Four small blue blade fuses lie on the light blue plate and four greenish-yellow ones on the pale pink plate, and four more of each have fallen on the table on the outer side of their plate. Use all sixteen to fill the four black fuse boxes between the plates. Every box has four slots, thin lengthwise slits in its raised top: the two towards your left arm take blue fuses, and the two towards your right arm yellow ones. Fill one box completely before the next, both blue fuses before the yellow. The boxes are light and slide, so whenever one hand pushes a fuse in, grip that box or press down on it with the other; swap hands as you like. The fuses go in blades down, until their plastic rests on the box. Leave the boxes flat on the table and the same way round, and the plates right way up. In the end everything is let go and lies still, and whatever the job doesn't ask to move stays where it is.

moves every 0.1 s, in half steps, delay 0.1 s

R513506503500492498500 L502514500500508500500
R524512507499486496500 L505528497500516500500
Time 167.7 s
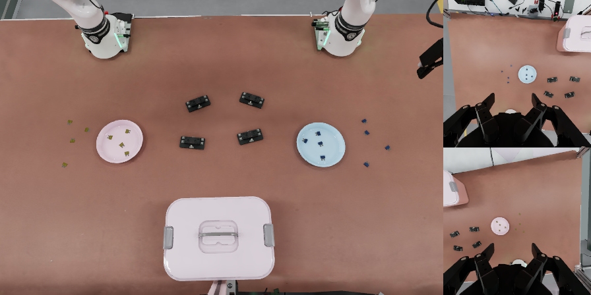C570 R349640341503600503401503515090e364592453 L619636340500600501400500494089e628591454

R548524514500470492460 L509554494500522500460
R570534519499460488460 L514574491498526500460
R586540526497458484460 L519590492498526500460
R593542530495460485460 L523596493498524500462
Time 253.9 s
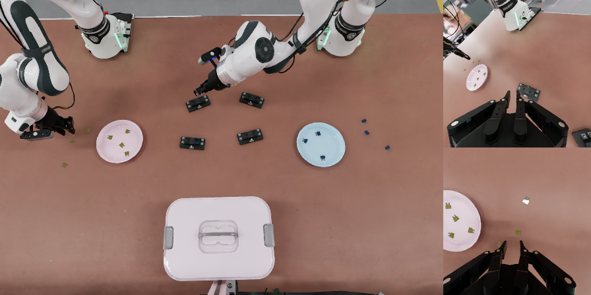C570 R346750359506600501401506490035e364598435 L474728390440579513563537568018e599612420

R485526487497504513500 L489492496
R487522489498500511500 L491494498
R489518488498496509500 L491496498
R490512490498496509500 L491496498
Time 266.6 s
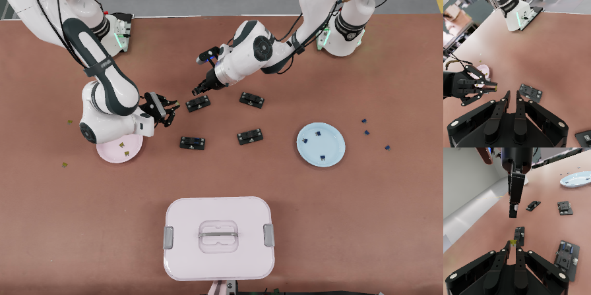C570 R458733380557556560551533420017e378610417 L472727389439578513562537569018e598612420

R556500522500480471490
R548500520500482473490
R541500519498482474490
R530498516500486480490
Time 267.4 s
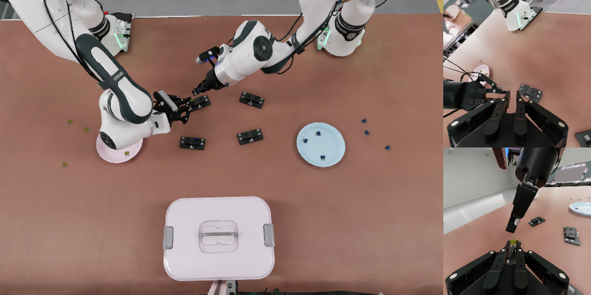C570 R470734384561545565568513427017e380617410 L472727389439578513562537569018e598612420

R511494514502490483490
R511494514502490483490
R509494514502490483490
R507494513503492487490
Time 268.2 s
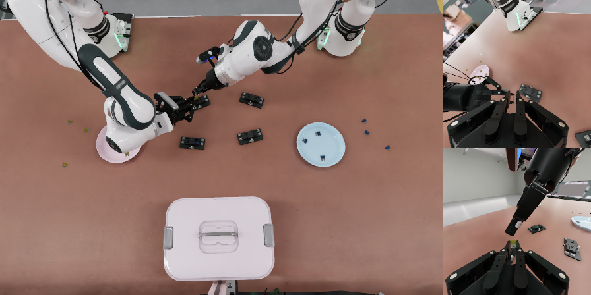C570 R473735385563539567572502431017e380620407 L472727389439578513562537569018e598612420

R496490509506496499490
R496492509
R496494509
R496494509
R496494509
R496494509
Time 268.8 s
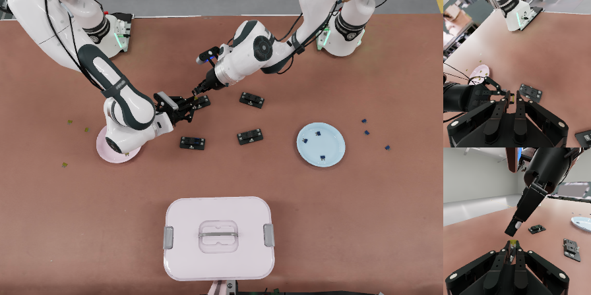C570 R473734385563538568573502431017e380621407 L472727389439578513562537569018e598612420

R495496507
R497498505
R497500503
hold
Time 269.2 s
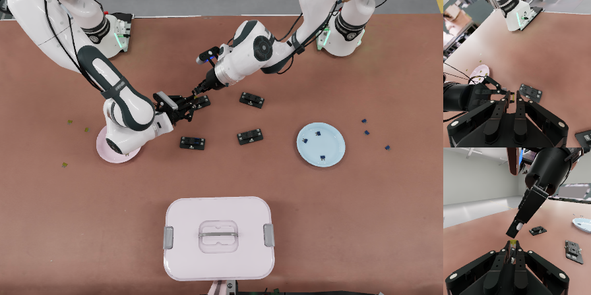C570 R472734386563536569573502432017e379621406 L472727389439578513562537569018e598612420

hold
hold
hold
R496502501
R496502501
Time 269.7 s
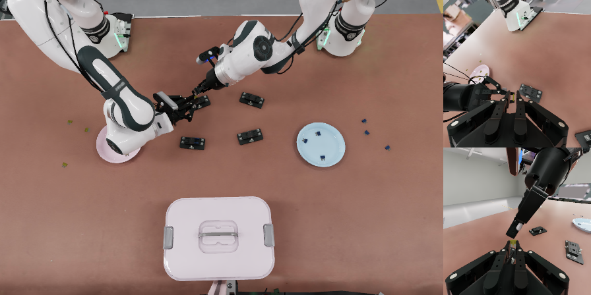C570 R473733386563536569573503432017e379621406 L472727389439578513562537569018e598612420

R496502501
hold
hold
hold
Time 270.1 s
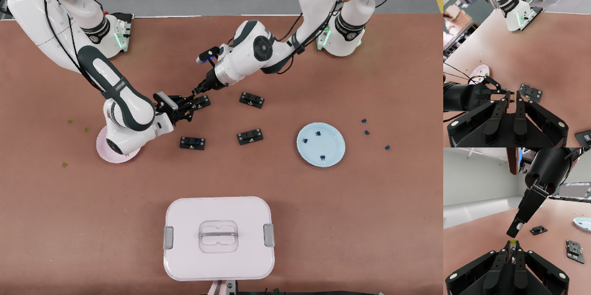C570 R472734386562536569574504432017e379621406 L472727389439578513562537569018e598612420

hold
L500506498
L497510497
L495514495
L492518494
L492524492
L490526492
L488526492
L488524494
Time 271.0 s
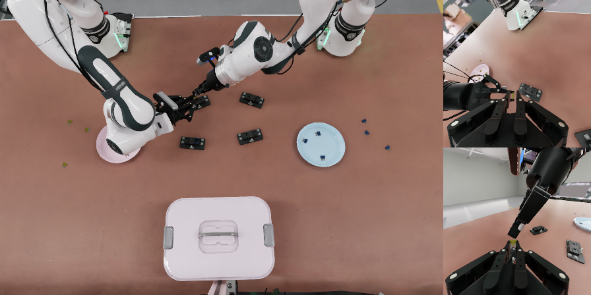C570 R472734386562536570574504432017e379621406 L473728389439579513562537569018e598613420

L487520495
L486518493
L486516493
L486516493
L484516493
L484516493
L484516493
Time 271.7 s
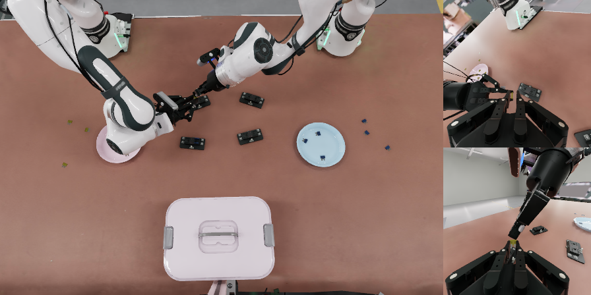C570 R472734386562536570574504432017e379621406 L473729389440579513563536569018e598613420

L484512491
L484510491
L484508491
L484508491
L484508491
L484508491
L484508491
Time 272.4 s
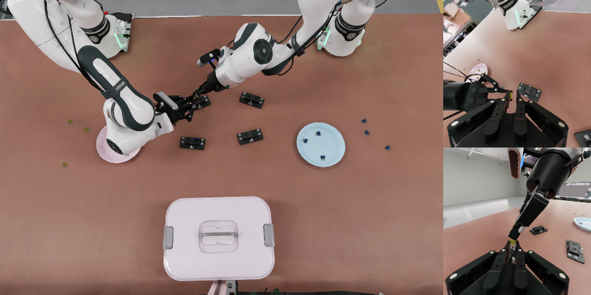C570 R472734386562536570574504432017e379621406 L473730389440579513563536569018e598614419

L486508493
L491506496
L495502497
hold
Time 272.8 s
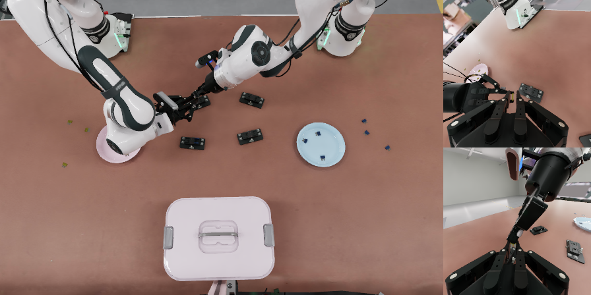C570 R472734386562536570574504432017e379621406 L471731389439578513563537569018e597615418

hold
hold
L500500498498500500482
L500500500500500500482
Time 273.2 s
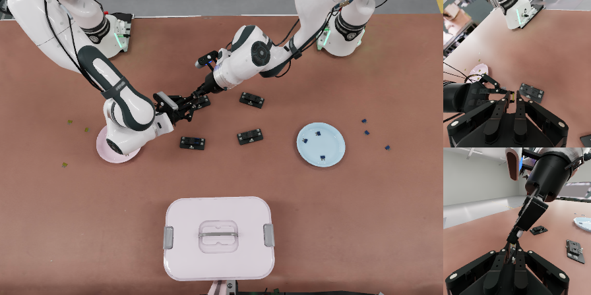C570 R472734386562536570574504432017e379621406 L471731388439578513562537569018e597615418

L500500500500500500483
hold
hold
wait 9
R500500502498500500514
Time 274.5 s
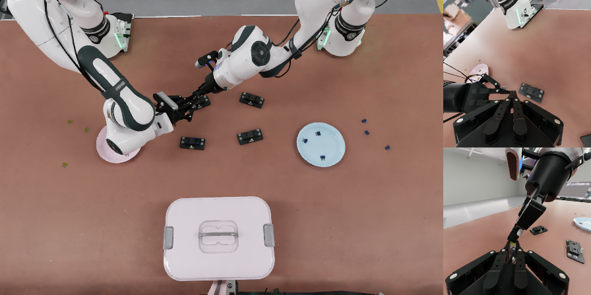C570 R472734386562536569574504432017e379621406 L471731388439578513563538568003e597615418

R500500502498500500513
R500500502498500500513
R500500500498500500505
hold
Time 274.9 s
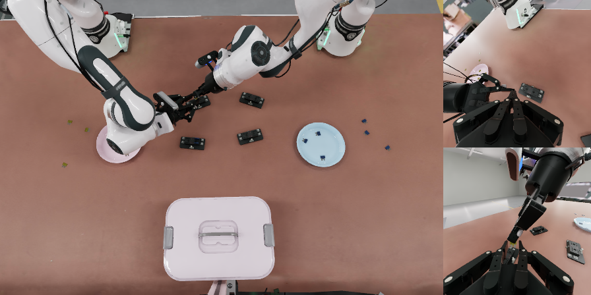C570 R472734386562536570574503433030e379621406 L471731388439578513563538568003e597615418

hold
hold
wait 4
R490504494 L502496502
R483508487 L502492502
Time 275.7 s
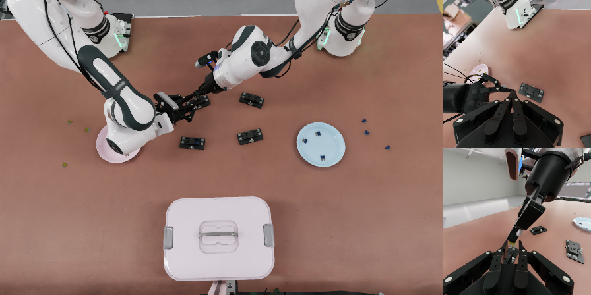C570 R472734386562537569574503432030e379621406 L471731388439578513563538568003e597615418

R477508479500506508500 L512494497503494497497
R473504471501512514500 L523494493507490494497
R466504456501522524500 L524498472512480491497
R460502450503530532500 L524502454516474488497
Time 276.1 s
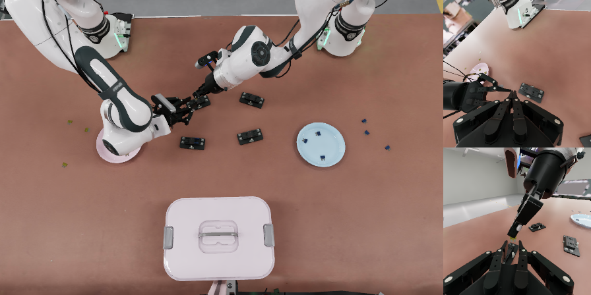C570 R469735382563540566570506429030e378620407 L472731387439579512560535572003e596615418

R453506439504536536500 L512506434517470486497
R450508433504538534500 L497506425517470484497
R459508446504532526500 L486502438513476487497
R463516443505534523471 L474508438514478489497
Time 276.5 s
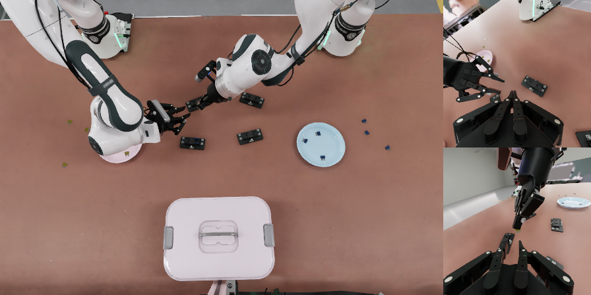C570 R463736372565550557557516420030e377617409 L474733377443581510551526582003e595616418

R466524438505536521471 L465518436514478491497
R470526441506534519472 L466524438514480491498
R473530436506536517488 L460534431514478491497
R478534431508540517500 L456538430514476491497
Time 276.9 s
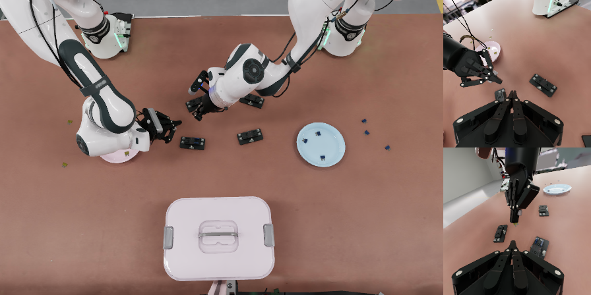C570 R456740361567559546540523411001e376616410 L470736367446584509542518589003e589621417

R486532436507538513500 L457534438513478493497
R497538441507538513500 L459534446513478493498
R505542450508538510500 L464532457513478493497
R511544459508536508500 L469528464510480492497
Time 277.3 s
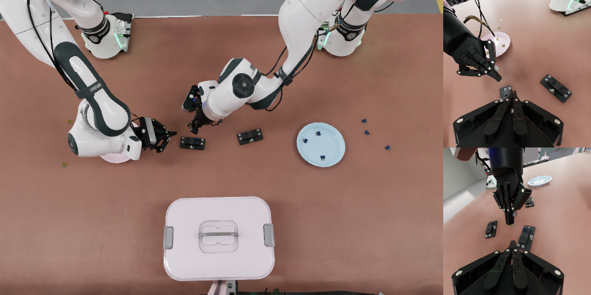C570 R453743352568564535525526406001e376616410 L466741360448585508533511594003e584628415

R514542472508528506500 L473520471509484494497
R516542482507528505500 L477516479509484494498
R520540487507528505500 L482512484509484494497
R521538491507528505500 L487512487506484492497
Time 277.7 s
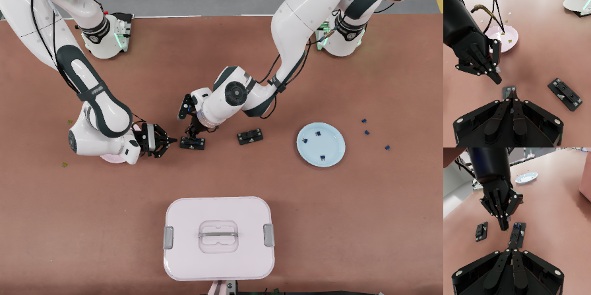C570 R453747347570566527511527404001e377617409 L463745356449586507524506597003e579634414

R521536493507528505500 L488510490506486492498
R520532496507526503500 L488508492507488494497
R520532500509526502500 L490508494507488494498
R521530503509526502500 L492510494507486494497
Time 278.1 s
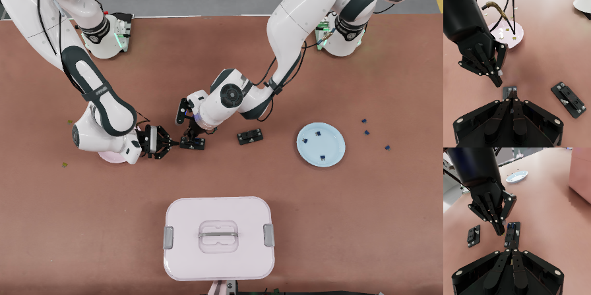C570 R454750345571568518497528404001e378617410 L462748355451587506516502599003e577637415

R519526504506520501500 L494506493505490495497
R517520504506514501500 L495500495503494495497
R513516505506508499500 L495496497
R513514503506508499500 L495492497
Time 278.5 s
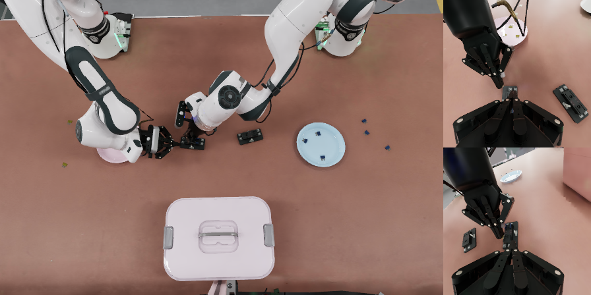C570 R455752345571569515492529405001e379617410 L461750354452588506512500599003e576638415

R511514504505506497500 L498492498
R511514504505506497500 L498492498
R511514504503506497500 L498492498
R511514504503506497500 L498492498
R511514504503506497500 L498494498
R511514504503506497500 L500494498
R511514504503506497500 L500494498
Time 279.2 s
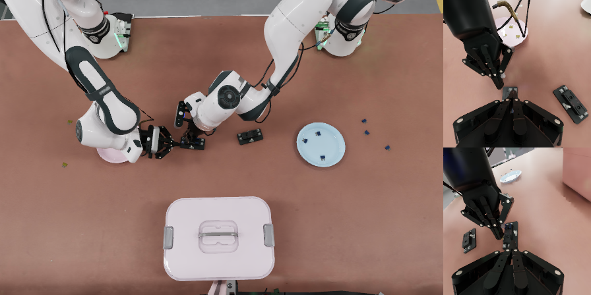C570 R456752345571569515491530405001e379617410 L461750354452588506512500599003e575639415

R511514504 L500494498
R509512502 L498492498
R504508501 L498492498
R502504498 L498492498
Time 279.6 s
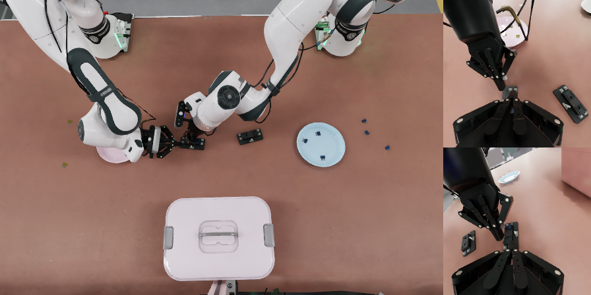C570 R457753346572568514489532406001e380618409 L461750354452588506512500599003e575639415

R499500494 L498494498
R498498492 L500496498
R498498492 L500496498
R498498492
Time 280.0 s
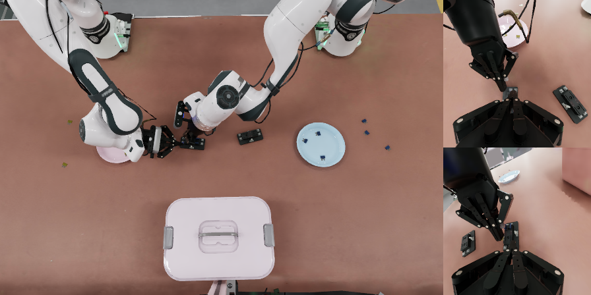C570 R457754347572568514488532406001e380618409 L461749354453588506512500599003e575639415

R498498492
R498498492
R499498494
R501496494
R501496494
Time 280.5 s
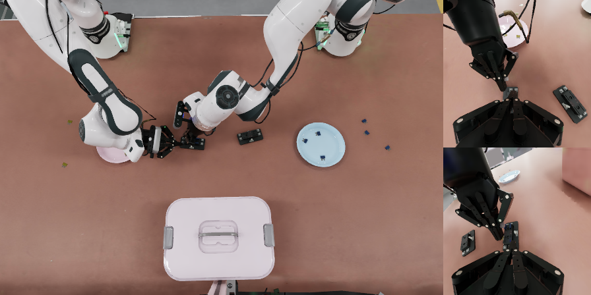C570 R457754347572568514489531406001e380618409 L461749354453588506512500599003e575639415

R501496496
R501496496
R503504497 L500504500
R506512501 L500506500
R504516501 L500508500
R504520499 L500510500
R504518499 L500510498
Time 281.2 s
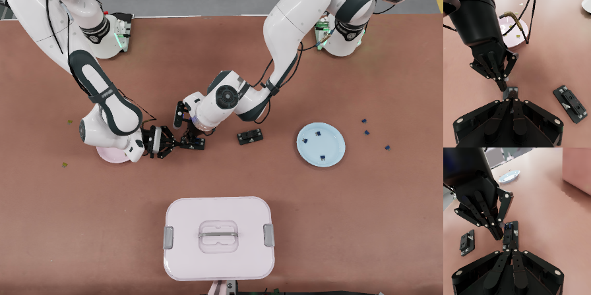C570 R457755347572568514489531406001e380619409 L461750354453588506512499599003e575639416

R505516497 L500508498
R507512494 L498506498
R507510494 L497506497
R507508494 L497506497
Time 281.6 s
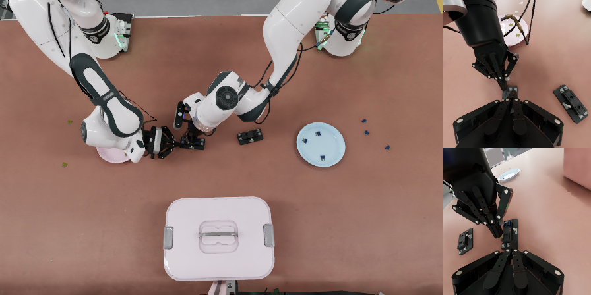C570 R457757347572568514489531406001e380620408 L461751354454588506512499599003e575639415

R507506494 L497506497
R507506494 L497506497
R507506494 L497506497
R505504495 L497506497
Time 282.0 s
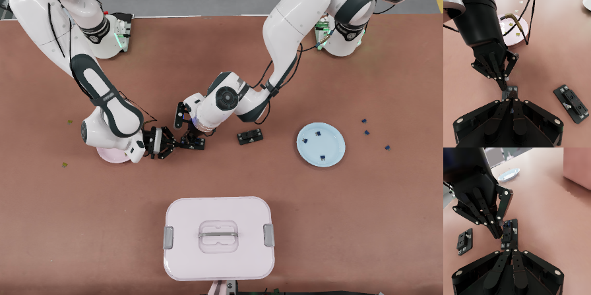C570 R457757347572568514489531406000e380620407 L461751354454588507512499599003e575640415

R505504495 L497506497
R505504497 L497506497
R503504497 L497504497
R503502497 L497504497
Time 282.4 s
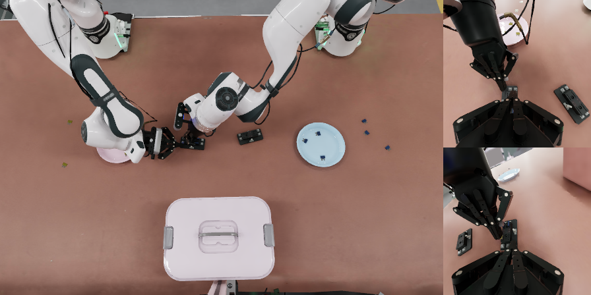C570 R457757347572568514489531406000e380620407 L461752354454588507512499599003e574640415

R503502497 L497502497
R503502497 L498502498
R504502499 L498500502
R504502499 L501500504
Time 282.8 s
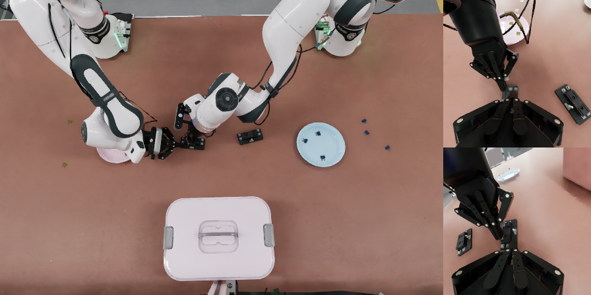C570 R457757347572568514489531406000e380620407 L461752354454588506512499599003e574641415

R504502499 L502500508
L499500504
L498500502
L498500500
L495502497
L498504498
L498506500
L498506500
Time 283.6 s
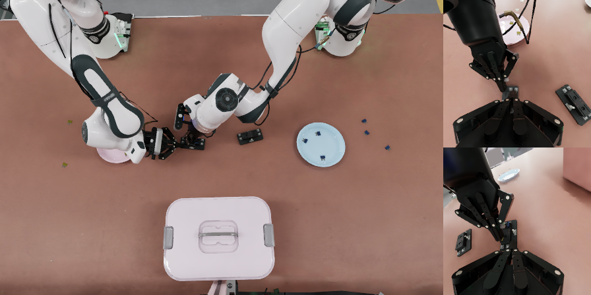C570 R457757346572568514489531406000e381620407 L461753354454588506512499599003e574641415

L498504500
L498504500
L498504500
L498504500
L498504500
L498504500
L498504500
L498504500
L500504500
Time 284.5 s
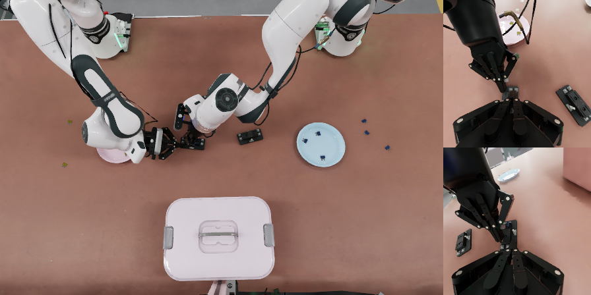C570 R458757346572568514489531406000e381621407 L461753354453588506511500599003e574641415

L502504500
L502504500
L502504500
L502504500
L502504500
L502498500500500500523
L502492500500500500523
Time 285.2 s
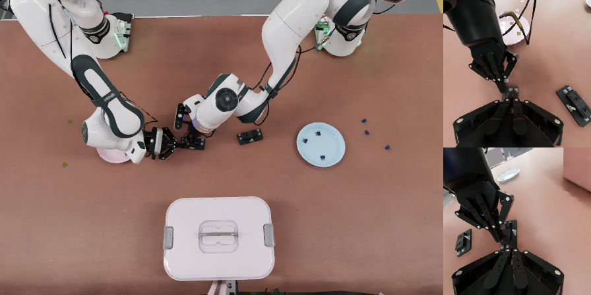C570 R458757346572568514489531406000e381621407 L461753354453588506511500599003e574641415

L502490500500500500523
L500486500500500500510
R498496500 L500476500
R500492502 L500470500
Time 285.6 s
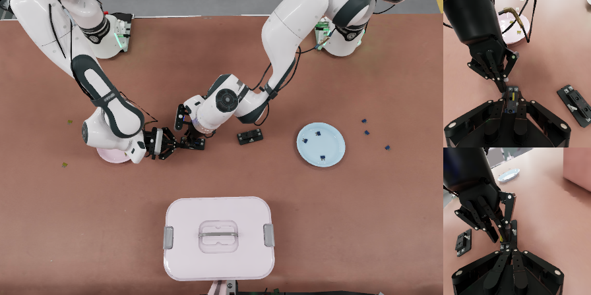C570 R458757346572568514489531406000e381621407 L461754354453588506511500599026e574642415

R500484502 L503460503
R500478502 L508450506
R489466507 L513436511
R479454509 L520424516
